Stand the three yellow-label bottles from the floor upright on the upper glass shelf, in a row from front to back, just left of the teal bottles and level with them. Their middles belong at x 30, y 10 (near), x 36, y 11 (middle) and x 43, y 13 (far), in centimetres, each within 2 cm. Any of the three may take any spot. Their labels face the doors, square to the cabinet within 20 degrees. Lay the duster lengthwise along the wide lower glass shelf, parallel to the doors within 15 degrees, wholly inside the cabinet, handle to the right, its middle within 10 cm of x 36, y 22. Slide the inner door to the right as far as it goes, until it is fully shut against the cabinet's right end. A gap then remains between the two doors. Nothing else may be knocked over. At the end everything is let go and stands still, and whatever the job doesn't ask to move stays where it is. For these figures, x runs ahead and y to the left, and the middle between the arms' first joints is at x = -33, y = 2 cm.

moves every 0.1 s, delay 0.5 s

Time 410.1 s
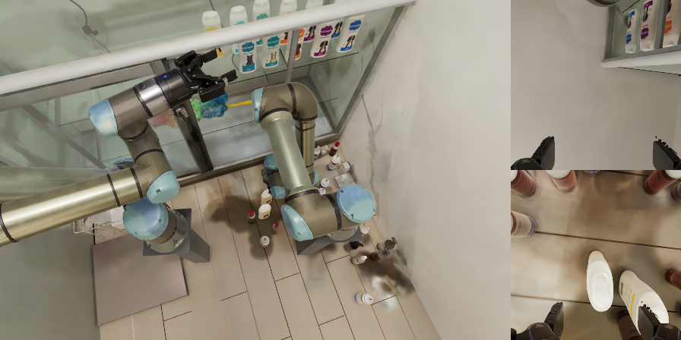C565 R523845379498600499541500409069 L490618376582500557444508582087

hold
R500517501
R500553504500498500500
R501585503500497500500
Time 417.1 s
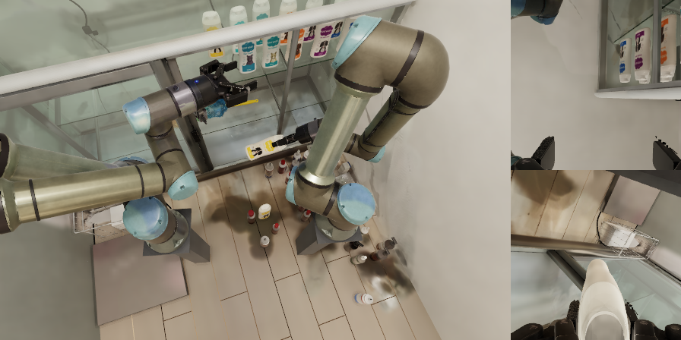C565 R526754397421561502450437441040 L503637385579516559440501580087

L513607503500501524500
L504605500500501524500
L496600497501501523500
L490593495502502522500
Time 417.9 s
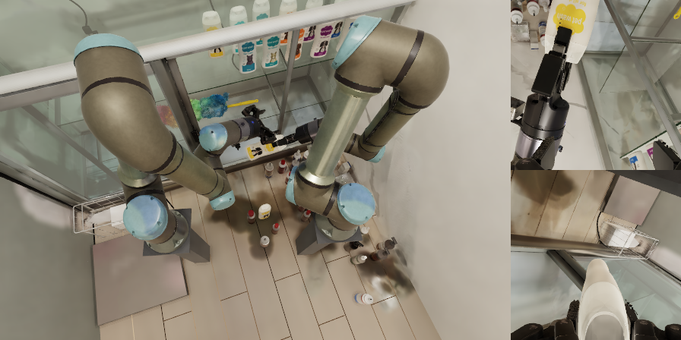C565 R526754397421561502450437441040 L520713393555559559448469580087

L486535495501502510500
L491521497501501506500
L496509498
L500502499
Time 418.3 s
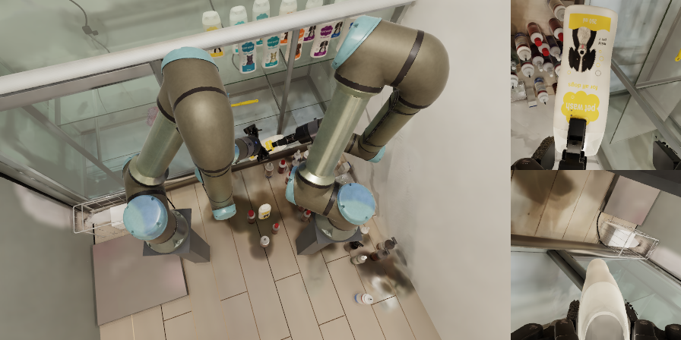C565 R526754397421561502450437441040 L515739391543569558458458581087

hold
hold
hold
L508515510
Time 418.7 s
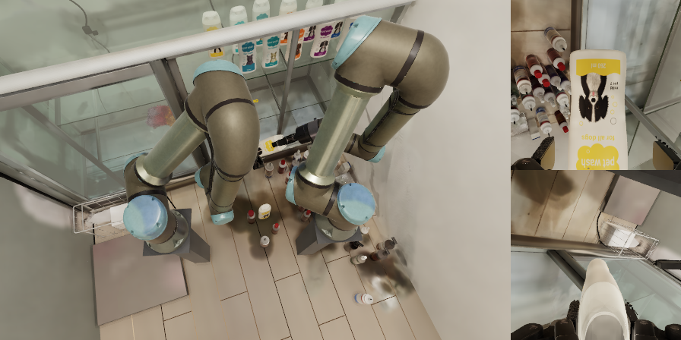C565 R526754397421561502450437441040 L511751390536573559465452581087

L521544530
L523556540
L514538527
L503511508
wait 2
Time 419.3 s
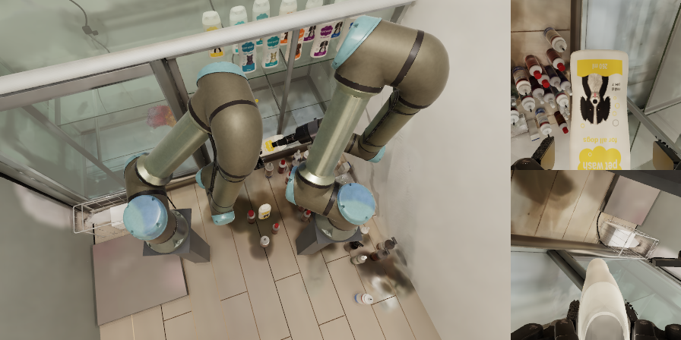C565 R526754397421561502450437441040 L514757393536573559465452581087

hold
L500499500500500499460
L500500500499500499460
L500500500499500499460
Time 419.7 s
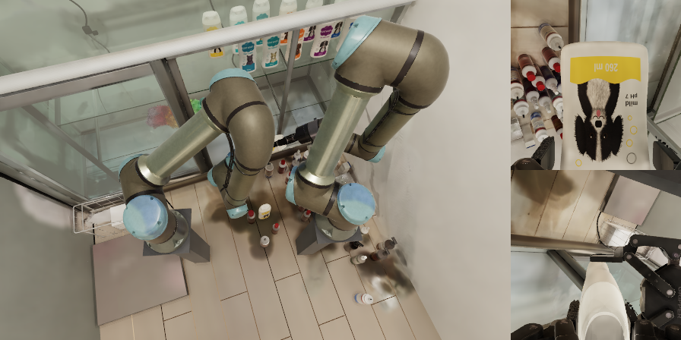C565 R526754397421561502450437441040 L517766400536573558465452581087

L499501500500499500460
L499501500500499500460
L499501501500500500460
hold
R500500500499500500529
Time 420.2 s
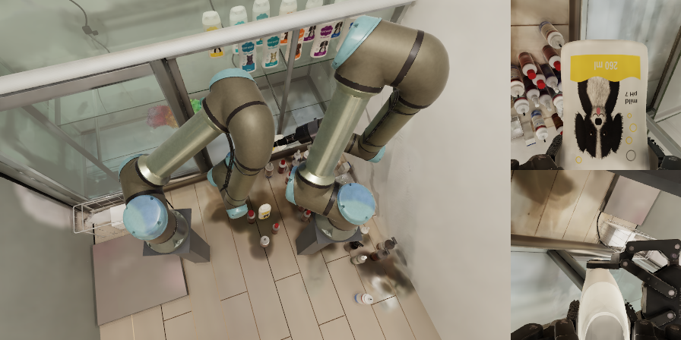C565 R526754397421561502450437441040 L517766400536573558465453581071

R500500500499500500529
R500500500499500500529
R499499500500500500521
R499499500500500500509
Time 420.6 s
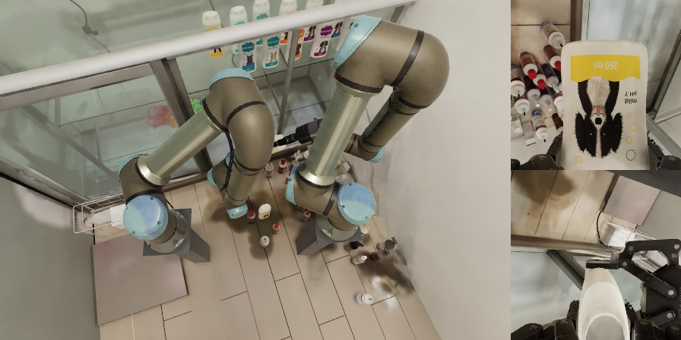C565 R526754397421561502450437441040 L517766400536573558464454581071

R500499500
R500500499
hold
L498491507502496498490
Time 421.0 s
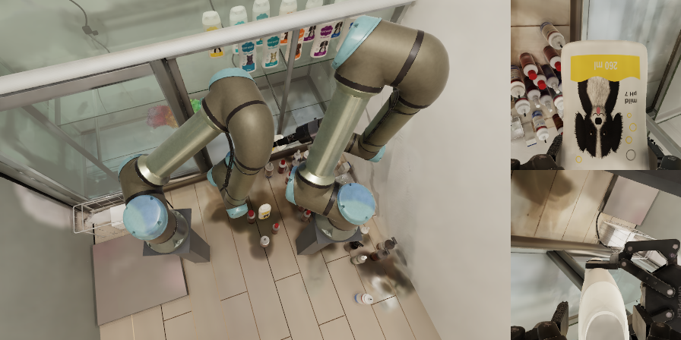C565 R526754397421561501450436442069 L517766400536573558465453581070

L494469527506487492490
L484436553511474484490
L470405573516462475490
L452383579519455468490
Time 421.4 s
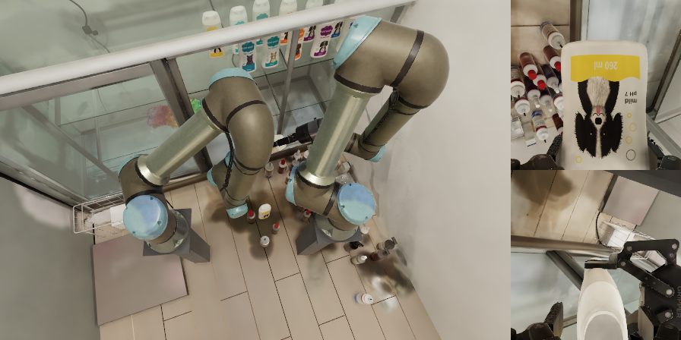C565 R526753397421561501450436442069 L517766400536573558464453581070

L434372572521453463490
L453416543514470476490
L447421531514472476490
L442423524515473476490
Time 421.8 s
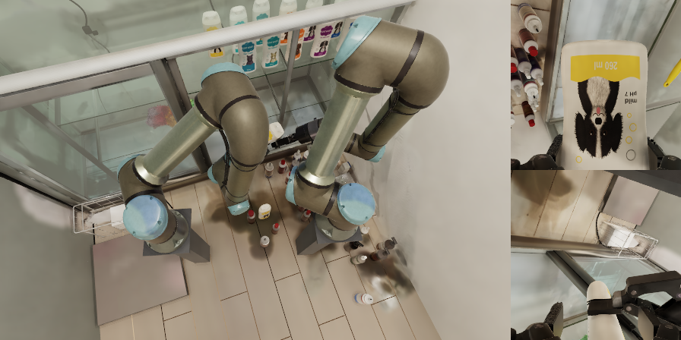C565 R526753397421561501450436442069 L513752412531563571443452567070

L427408524519468470490
L451442511512480481490
L478474503506491491490
L495493500501498498490
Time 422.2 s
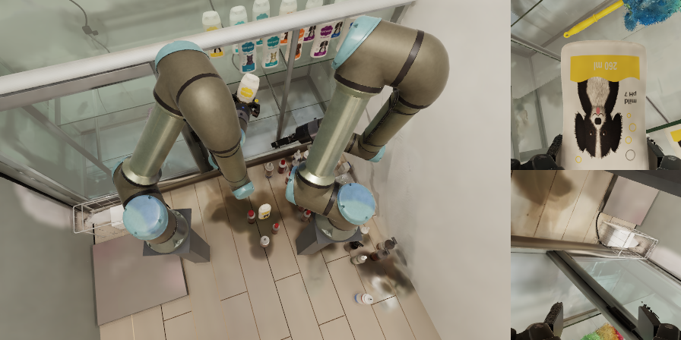C565 R526753397421561501450436442069 L493714434508536593406471519070

hold
hold
hold
hold
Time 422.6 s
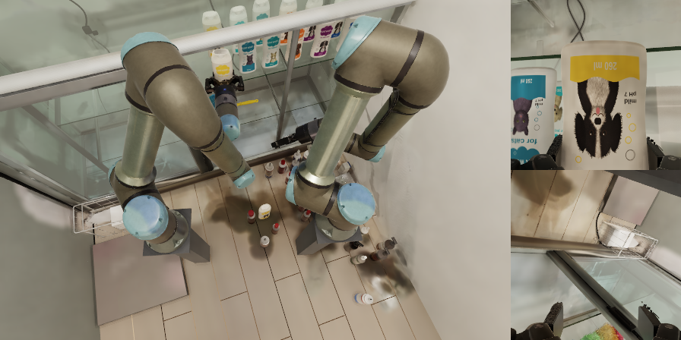C565 R526753397421561501450436442069 L472689440485519597401500485070

hold
hold
hold
hold
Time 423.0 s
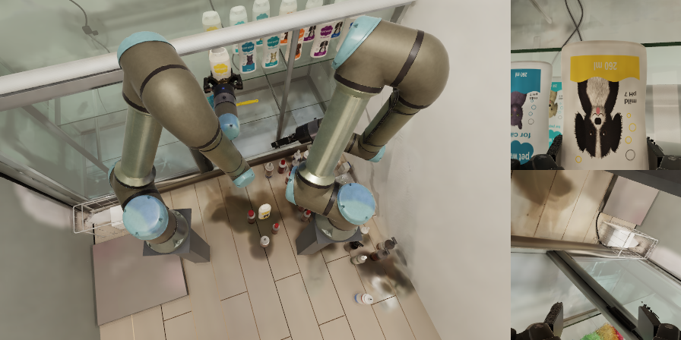C565 R526753397421561501450436442069 L472689440485519597401500485070

L501502510
L501505536
L496507569500499500490
L486506591
L477503590501498501490
L478501565
L487501531
L496502508
L499502501
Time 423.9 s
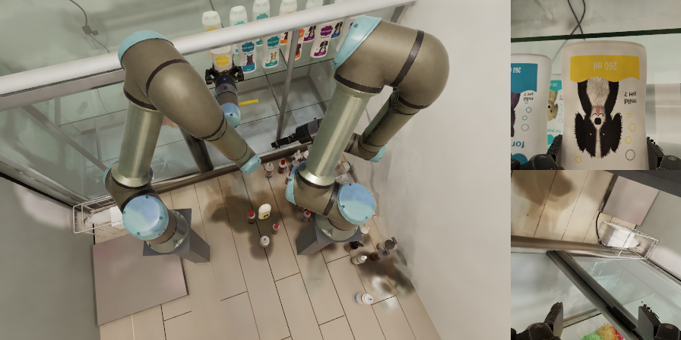C565 R526753397421561501450436442069 L471690460485519597401500485070

L499502501
hold
hold
hold
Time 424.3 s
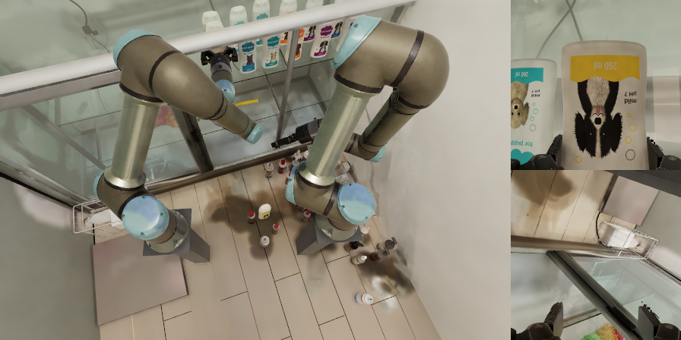C565 R526753397421561501450436442069 L466690476484518597401499484070

L499502500
L499503500
L500503500
L500503500
L500503500
L500503500
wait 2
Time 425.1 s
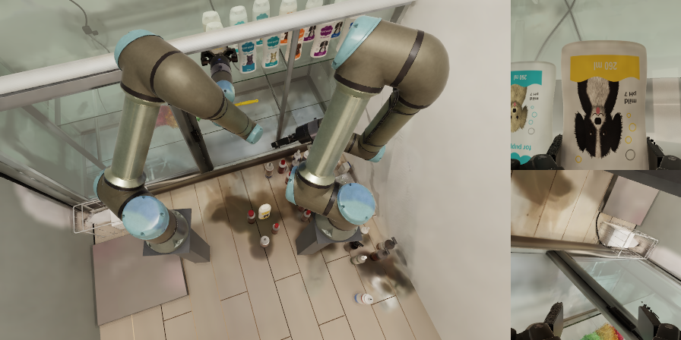C565 R526753397421561501450436442069 L465691476484518597401499483070

hold
hold
hold
L500500500500500500517
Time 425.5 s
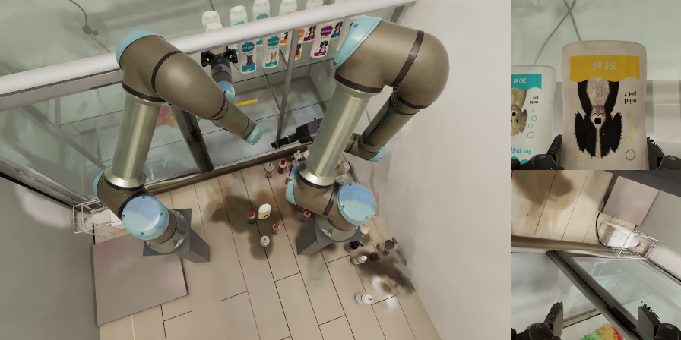C565 R526753397421561501450436442069 L465692476484518597401499483070

L500500500500500500517
L500500500500500500517
L500500500500500500512
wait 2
L501500486
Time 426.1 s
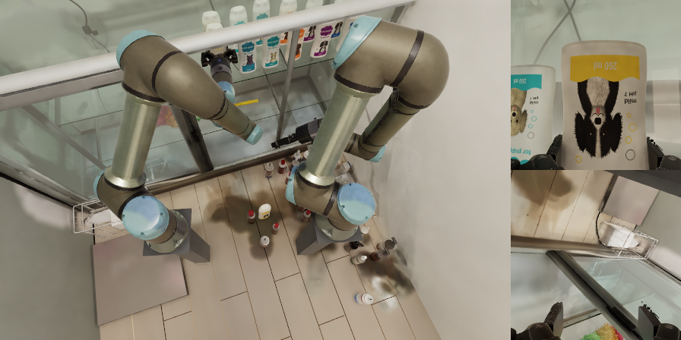C565 R526753397421561501450436442069 L465692476484518597401499483073

L501499457
L499497431
L496495437
L497496466
L499498491
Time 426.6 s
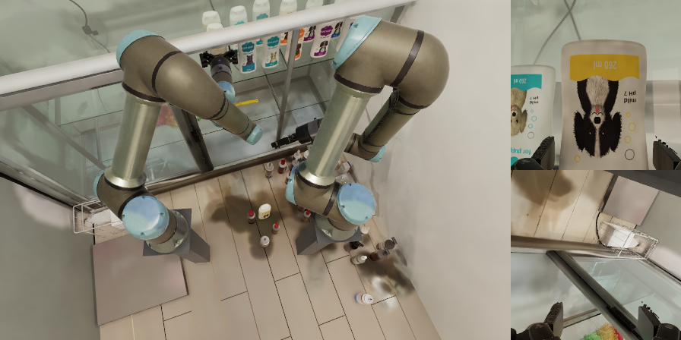C565 R526753397421561501450436442069 L465692476484518597401499483087

hold
hold
hold
L504495493500502500500
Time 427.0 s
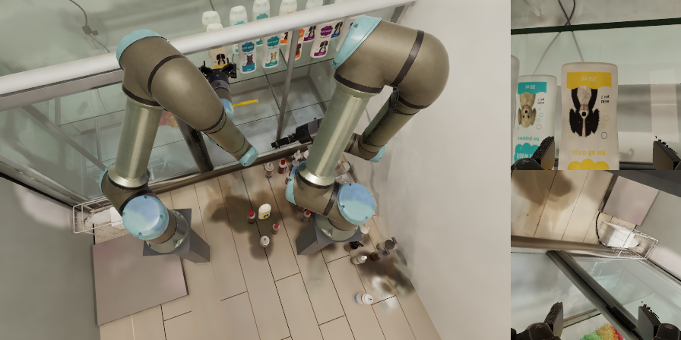C565 R526753397421561501450436442069 L465692457483518597401499483087

L512485476498507499500
L520475453496513499500
L521472436494518499500
L515477430494519500500
L507485436494517500500
L502493455496511500500
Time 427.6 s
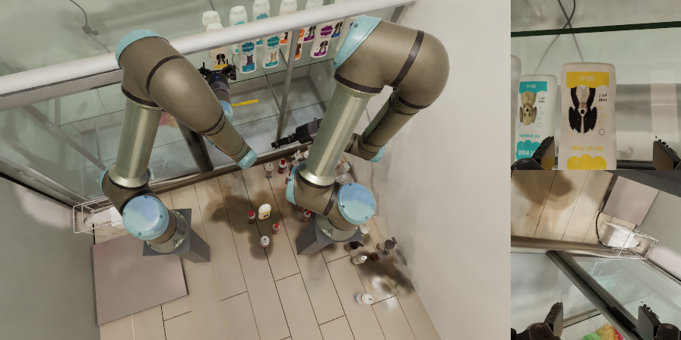C565 R526753397421561501450436442069 L465690454485518597401499485087

L500498479498505500500
L501500495
hold
hold
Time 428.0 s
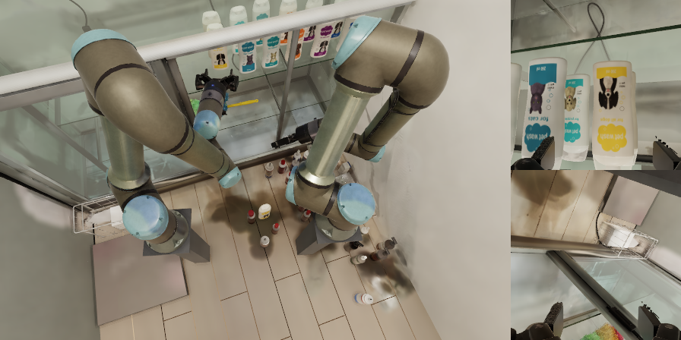C565 R526753397421561501450436442069 L472682432505525597400499506087

hold
hold
L502497499500502499500
L509489496500505498500
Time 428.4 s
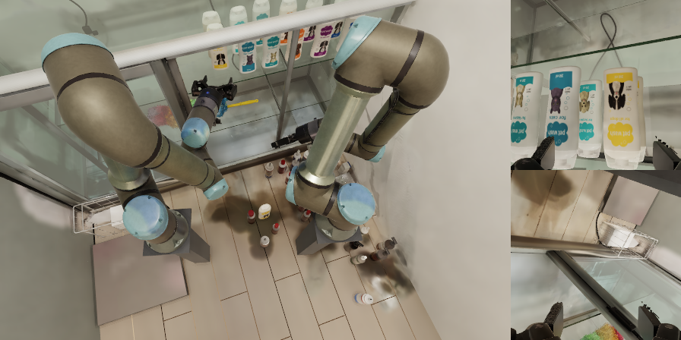C565 R526753397421561501450436442069 L472680424512528595401500513087

L517477492500509496500
L525464485501514495500
L530452478501518494500
L532442470502522493500
L530434462503524492500
L525429453506525492500
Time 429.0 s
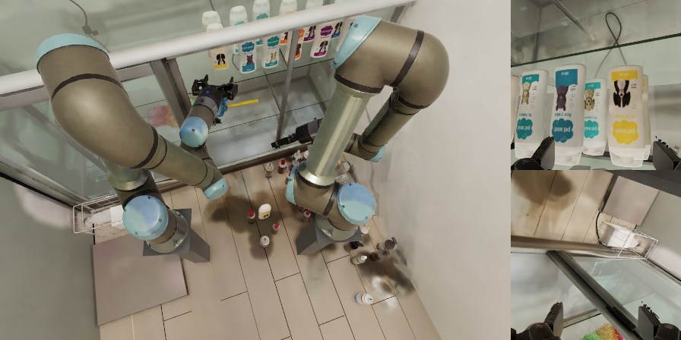C565 R526753397421561501450436442069 L475677423518527595402502518087

L518428446507525492500
L511430441508525493500
L504436440508524493500
L498443443508521494500
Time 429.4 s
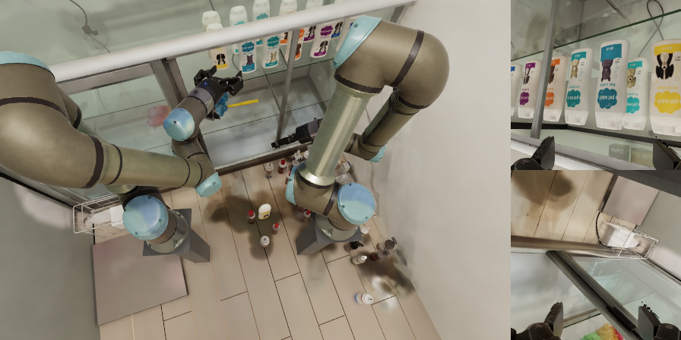C565 R526753397421561501450436442069 L485661415540524589408508539087

L494454449508517495500
L493465460506513496500
L495480474504508498500
L497492489502503499500
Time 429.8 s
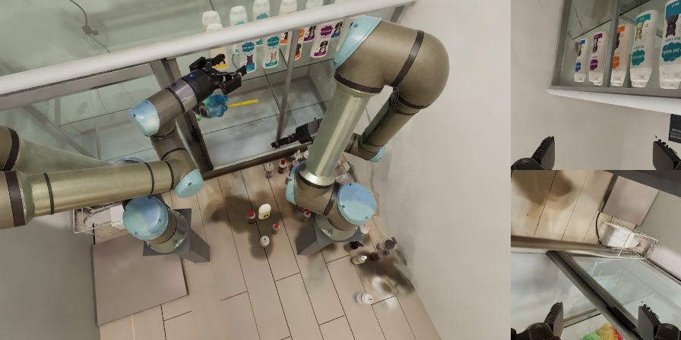C565 R526753397421561501450436442069 L491635395567511573426512566087

L499498497
hold
hold
hold
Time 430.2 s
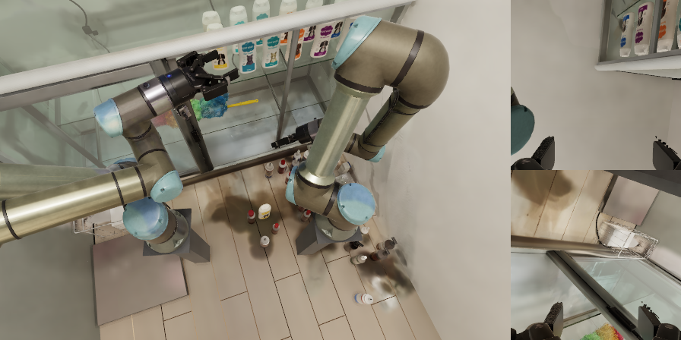C565 R526753397421561501450436442069 L490618377582501557443509582087

hold
hold
hold
hold
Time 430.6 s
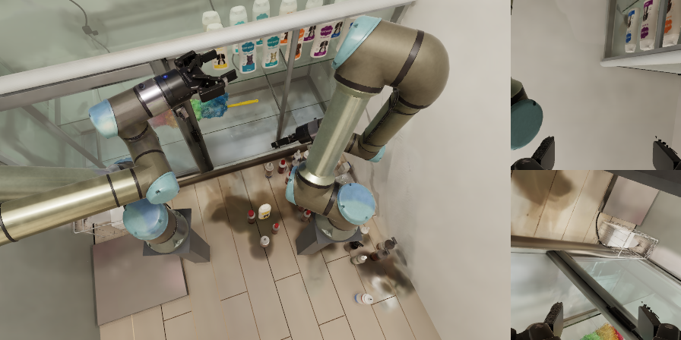C565 R526753397421561501450436442069 L489617376582500557443509582087

R499503500501498499500
R497513497501495497500
R494527493503490493500
R490542489504484490500
R488554485506479487500
R486566482507476485500
R486575477509473483500
R485582474510471482500
R487586471511469481500
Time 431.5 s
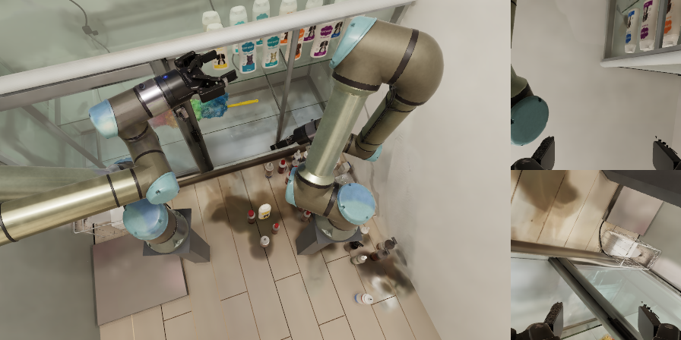C565 R525759396424565497451440437069 L489618376582500557443508582087

R488587468512469481500
R491586465514469482500
R494581462514470483500
R498575461515471484500
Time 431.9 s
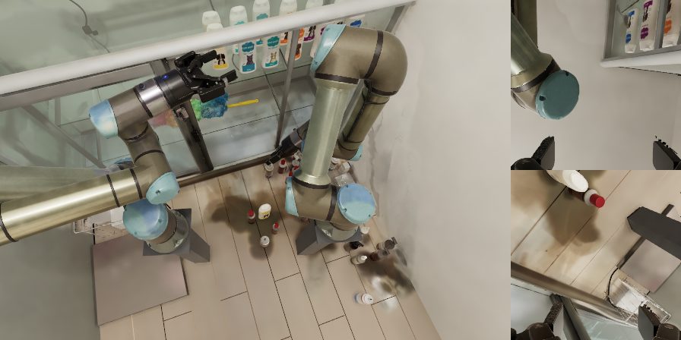C565 R520784389442579483463456418069 L489618376582500557443508582087

R501566462514474485500
R505556464514476487500
R507545467512480489500
R508535472510483491500
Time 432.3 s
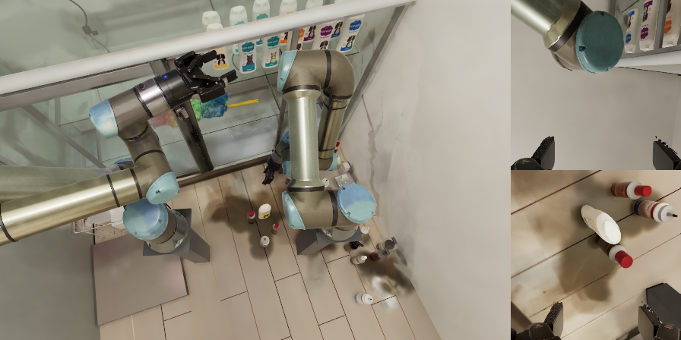C565 R517815377470593480491476403069 L489618376582500557443508582087

R506525478508488494500
R504515487505493496500
R502506494502497498500
hold
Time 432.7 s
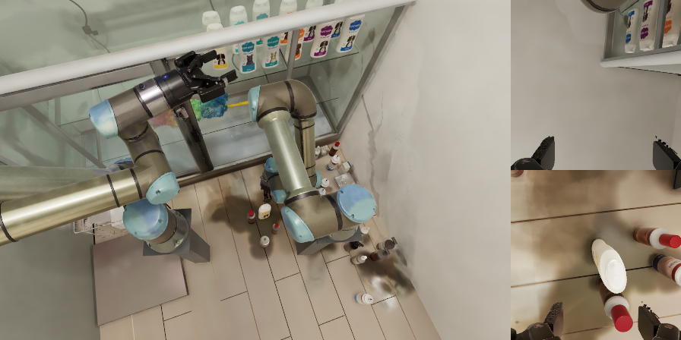C565 R518838364492599491520493402069 L489618376582500557443508582087

hold
hold
hold
R499517502
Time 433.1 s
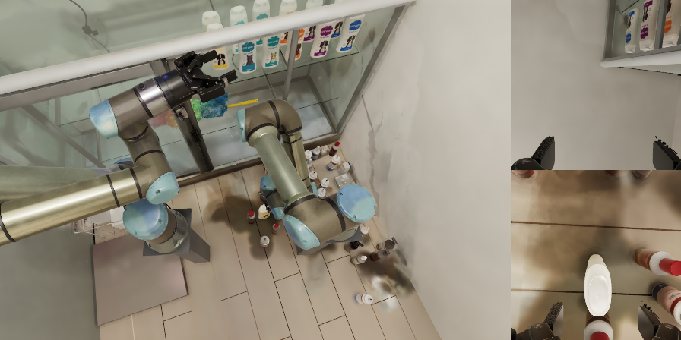C565 R520847357500600500533500406069 L489618376582500557443508582087

R498553504
R499586501
R501580497
R502543495
R502512497
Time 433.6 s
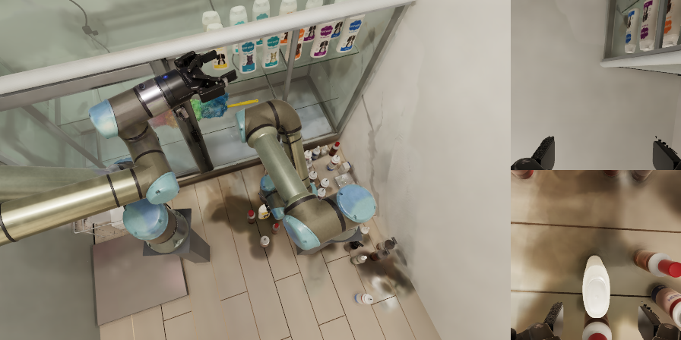C565 R520847357501600500533499406069 L489618376582500557443508582087

hold
hold
hold
R501500499500499500460
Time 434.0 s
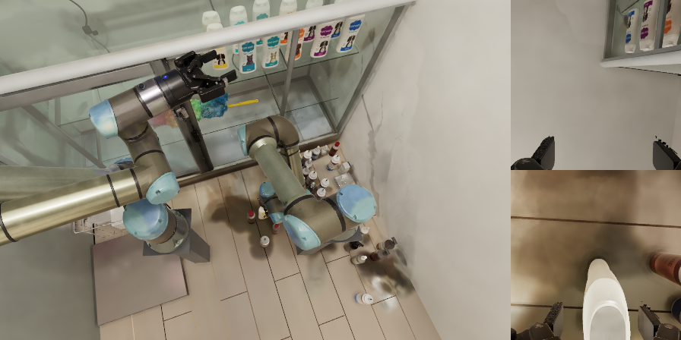C565 R520873357500600500533500406069 L489618376582500557443508582087

R501500499500499500460
R500500499500499500460
R500500499500500500460
R500494499500500500460
R500488499500500500461
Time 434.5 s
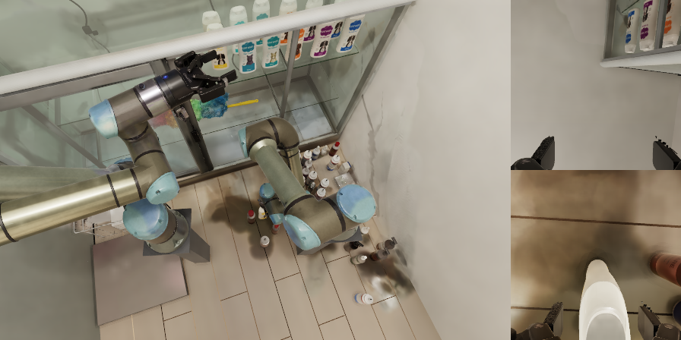C565 R520873357500600500534500406069 L489618376582500557443508582087

R499489501500500500461
R498494503
R499499503
R499499503
